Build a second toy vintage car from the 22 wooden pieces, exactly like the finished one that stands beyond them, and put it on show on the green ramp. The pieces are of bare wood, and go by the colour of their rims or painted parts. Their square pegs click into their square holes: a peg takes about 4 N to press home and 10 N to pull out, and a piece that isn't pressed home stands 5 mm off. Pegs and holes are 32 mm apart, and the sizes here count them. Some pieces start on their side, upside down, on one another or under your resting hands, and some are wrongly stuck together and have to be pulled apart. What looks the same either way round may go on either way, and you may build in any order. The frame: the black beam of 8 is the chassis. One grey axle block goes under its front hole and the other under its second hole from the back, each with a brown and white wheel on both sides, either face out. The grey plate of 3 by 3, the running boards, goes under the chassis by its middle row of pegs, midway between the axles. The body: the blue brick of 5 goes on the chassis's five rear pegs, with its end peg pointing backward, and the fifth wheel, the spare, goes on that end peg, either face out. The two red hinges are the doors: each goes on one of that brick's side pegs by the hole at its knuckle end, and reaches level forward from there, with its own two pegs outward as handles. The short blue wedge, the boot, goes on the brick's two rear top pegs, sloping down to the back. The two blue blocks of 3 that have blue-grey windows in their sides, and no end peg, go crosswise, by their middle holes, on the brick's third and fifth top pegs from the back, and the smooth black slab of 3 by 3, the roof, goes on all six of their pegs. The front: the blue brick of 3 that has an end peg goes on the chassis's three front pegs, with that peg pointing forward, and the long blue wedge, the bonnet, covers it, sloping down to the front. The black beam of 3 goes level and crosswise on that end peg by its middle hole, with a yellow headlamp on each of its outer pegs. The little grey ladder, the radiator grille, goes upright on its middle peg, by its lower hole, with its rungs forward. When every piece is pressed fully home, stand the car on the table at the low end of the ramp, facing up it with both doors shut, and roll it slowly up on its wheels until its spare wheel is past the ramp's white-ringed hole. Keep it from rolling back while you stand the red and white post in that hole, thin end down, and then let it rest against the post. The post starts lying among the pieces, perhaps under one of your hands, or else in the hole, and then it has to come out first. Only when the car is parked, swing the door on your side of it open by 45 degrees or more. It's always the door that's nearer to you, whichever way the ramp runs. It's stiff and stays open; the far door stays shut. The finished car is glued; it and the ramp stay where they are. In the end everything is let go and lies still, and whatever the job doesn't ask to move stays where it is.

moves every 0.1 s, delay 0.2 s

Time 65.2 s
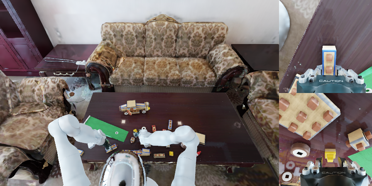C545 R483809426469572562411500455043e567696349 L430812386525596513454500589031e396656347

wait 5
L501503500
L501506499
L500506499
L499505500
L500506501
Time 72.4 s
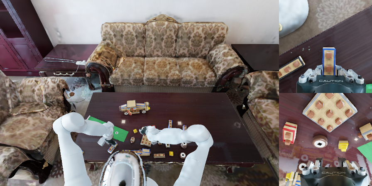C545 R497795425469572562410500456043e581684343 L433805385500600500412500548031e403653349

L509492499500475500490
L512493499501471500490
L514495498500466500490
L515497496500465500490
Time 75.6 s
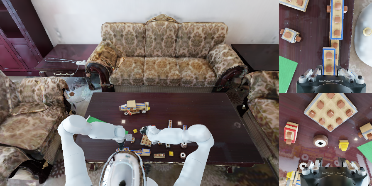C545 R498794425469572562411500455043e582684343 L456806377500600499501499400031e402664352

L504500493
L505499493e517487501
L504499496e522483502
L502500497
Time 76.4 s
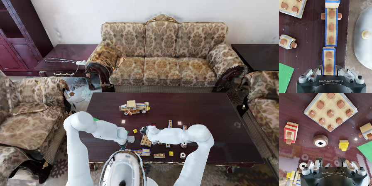C545 R498794425469572562411500455043e582684343 L461806374500600500501500400031e413657354

hold
hold
hold
L500501499
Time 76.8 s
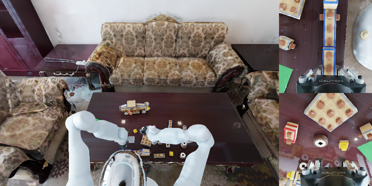C545 R498794425469572562411500455043e582684343 L461806374500600499501499400031e415655354

L500501498
L500502498
L500502498e509496500
L499502499e510496501
L499502501
L499503500
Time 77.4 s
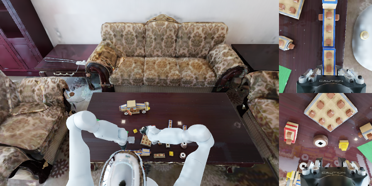C545 R498794425469572562411500455043e582684343 L461807373500600499501499400031e417655354

L500503500
L500502500
hold
hold
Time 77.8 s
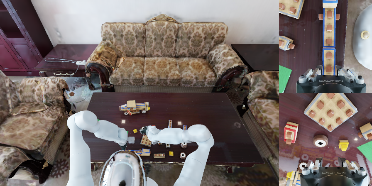C545 R498794425469572562411500455043e582684343 L461807373500600500500500400031e418655354

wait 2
L499503499
L499505498
L499506497
L499505498
L499506498
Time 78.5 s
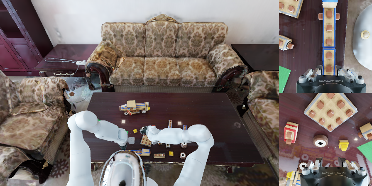C545 R498794425469572562411500455043e582684343 L461808373500600500501500400031e418656354

L499507497
L499505497
L499503497
L499502498
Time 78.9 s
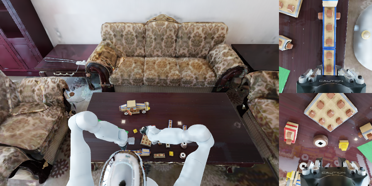C545 R498794425469572562411500455043e582684343 L461810373500600500501500400031e418657355

L499502498
L499502498
L499502498
L499502498
L499502498
L499503497
L498504496
L498504496499500501490
L498505496
L499505496
L498504496
L498504496
L498504496
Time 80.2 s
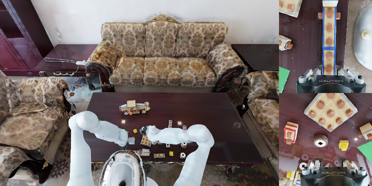C545 R498794425469572562411500455043e582684343 L461810373500600500501500400031e418657355

L498504496
L498504496
L498504496
L498504496
L499503498
L500501500500500500490
L500501499500500500514
L499502499500500500513
L499502499500500500511
hold
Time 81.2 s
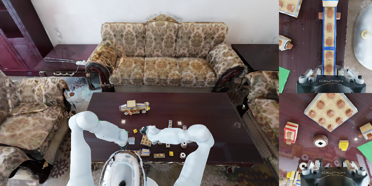C545 R498794425469572562411500455043e582684343 L461810373500600500501500400031e418657355

hold
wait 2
L501488500
L501477500
L489473502501501500506
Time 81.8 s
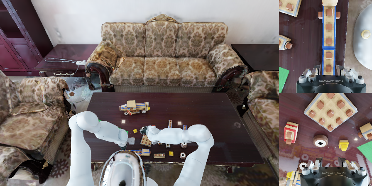C545 R498794425469572562411500455043e582684343 L460810372500600499501499400042e418656354

L479475500500502500506
L457486500499504500505
L443495502500506500500
L432499502500505501500
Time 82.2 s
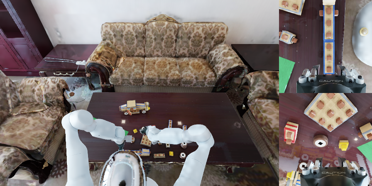C545 R498794425469572562411500455043e582684343 L454800374500600500497500400047e413648350

L435497503500505501500
L434497504500505501500
L434498504500505500500e464498481
L433498505500504500500e463501480
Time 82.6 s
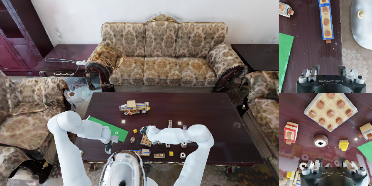C545 R498794425469572562411500455043e582684343 L428799375500600500488500401048e401644344

L434497506500504500500
L434496508500505500500
L432497508501505501500e466508478
L431497508501505501500e462512475
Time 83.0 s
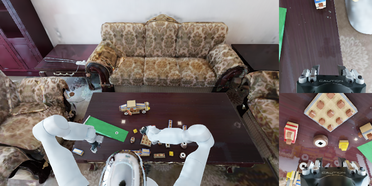C545 R498794425469572562411500455043e582684343 L401799376500600499479499402048e388644336

L434497507501505500500
L434496509501505500500
L435496508501504501500e472518479
L447501506501503501500e472521480
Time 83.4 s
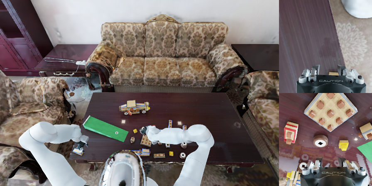C545 R498794425469572562411500455043e582684343 L374798378501600500469500405048e376648328

L464505505501502500500
L482510506
L494515505e493517500
L500510502e493512497
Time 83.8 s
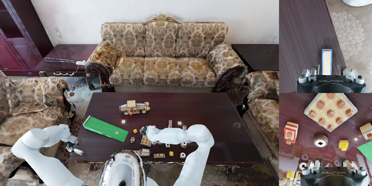C545 R498794425469572562411500455043e582684343 L355800379500600500464500407048e368655323

L500502502
L500498504
L500499502
L500499502
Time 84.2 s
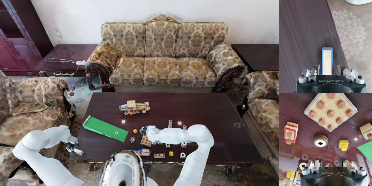C545 R498794425469572562411500455043e582684343 L355803379500600500464500407048e366659323

L500499502
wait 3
L500507502
L499515502
L499512501
L499509501
L501510502
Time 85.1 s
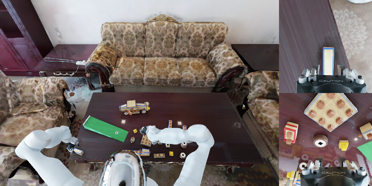C545 R498794425469572562411500455043e582684343 L354806380499600500464500407048e367661325

L501511499
L501508500
L501507501
L501507501
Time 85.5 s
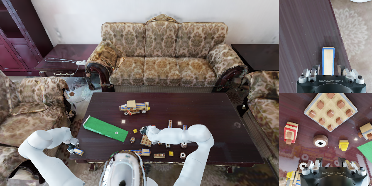C545 R498794425469572562411500455043e582684343 L354810380499600500465500406048e367664326

L501507500
L501507500
L501505500
L501502500500500500460
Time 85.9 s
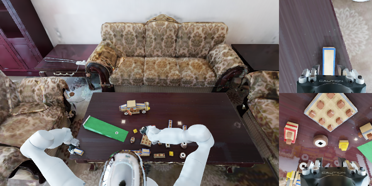C545 R498794425469572562411500455043e582684343 L354813380499600500465500407048e368665328

L501501501500500500460
L501501501500500499462
L501501500500500499470
L501501499500500500470
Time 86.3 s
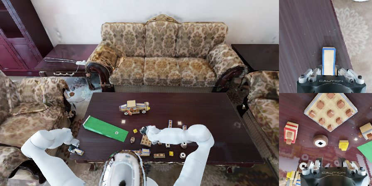C545 R498794425469572562411500455043e582684343 L354814380499600500464500407031e368666328

L501501499500500500470
hold
hold
hold
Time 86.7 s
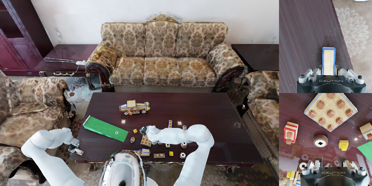C545 R498794425469572562411500455043e582684343 L354814381499600500465500406031e368666328

hold
L508492500
L515484499500498500490
L537483499500496500490
L555487497499494500490
L568488496499495499490
L570486498500495499490e506490502
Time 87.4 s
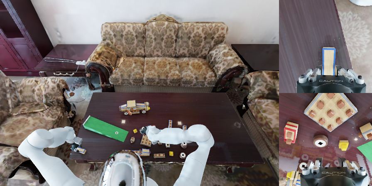C545 R498794425469572562411500455043e582684343 L363808381499600501470500405031e368661327

L569487496499495499490e506494504
L570487497499495499490
L569486499500495500490
L568486499500495500490
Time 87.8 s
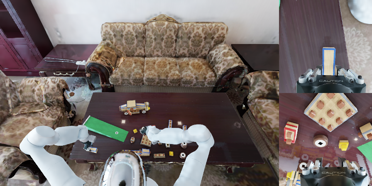C545 R498794425469572562411500455043e582684343 L391804380499600500479500402031e372657329

L567487498500494500490e515501515
L567488497500494500490e517503516
L568487497500495499490
L568487499500495499490
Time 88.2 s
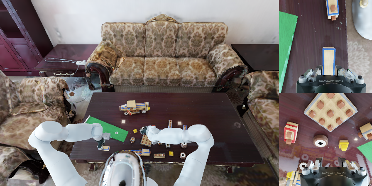C545 R498794425469572562411500455043e582684343 L418798380498600500489500401031e380655336

L562488499500495500490
L557489499500496500490e537494520
L541496499500497500490e534492516
L524502502
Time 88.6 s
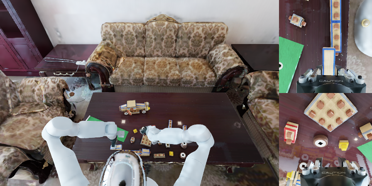C545 R498794425469572562411500455043e582684343 L445793379499600500498500400031e390656344

L509509502
L504514501
L500509501e514495504
L500502501e513490502
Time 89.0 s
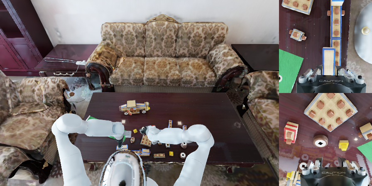C545 R498794425469572562411500455043e582684343 L454795379498600500500500400031e399656348

L497498503
L497499501
L499499501
hold
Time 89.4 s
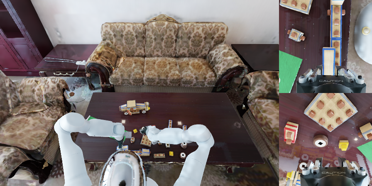C545 R498794425469572562411500455043e582684343 L455797379498600500500500400031e402655350

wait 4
L504500496500499500490
L508501492
L508501492e516490502
L508501491e522486503
L505500494
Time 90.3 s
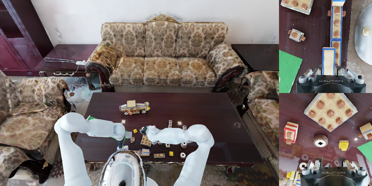C545 R498794425469572562411500455043e582684343 L456797378499600500502500400031e403655350

L505502493
L505501493e519489501
L505501494e524486501
L502501496
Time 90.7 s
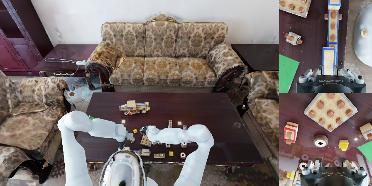C545 R498794425469572562411500455043e582684343 L459797375499600500502500400031e409651350

L502503495
L504502495e514495501
L502502496e513495500
hold
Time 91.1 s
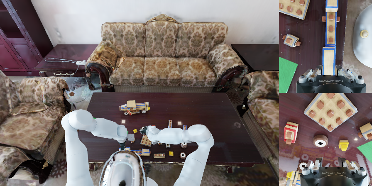C545 R498794425469572562411500455043e582684343 L460797374499600500501500400031e415648351

hold
hold
hold
L501500499
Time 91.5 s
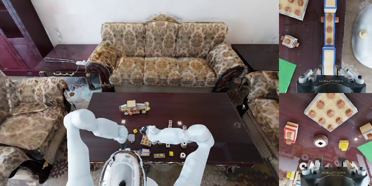C545 R498794425469572562411500455043e582684343 L460798373498600500501500400031e417647351

L501501498500500499490
L500502498
L500503499
L500503500e508499501
L500504500e508498501
L499503501
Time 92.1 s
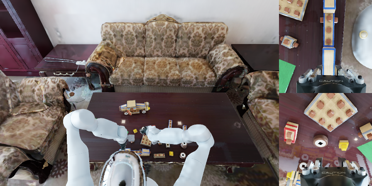C545 R498794425469572562411500455043e582684343 L461798373499600500501500400031e417647351

L499503502
L499502501
L499502501
L499502501
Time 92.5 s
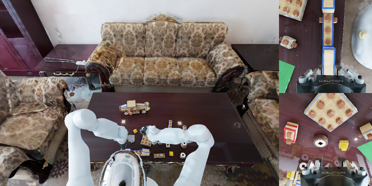C545 R498794425469572562411500455043e582684343 L461799372499600500501500400031e419647351

L499502501
L499502501
L499502501
L499502501
L499502501
L500501500
L500499500
L499497501
L499495503499500500490
L499497502
L499499503
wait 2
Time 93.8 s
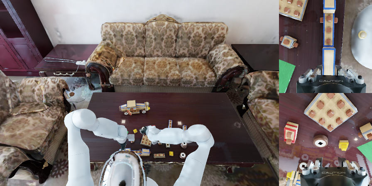C545 R498794425469572562411500455043e582684343 L461798373499600499501499400031e419646351

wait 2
L500501500
L500502500
L500504500
L500504500
L500504499
L500504499
L500504499
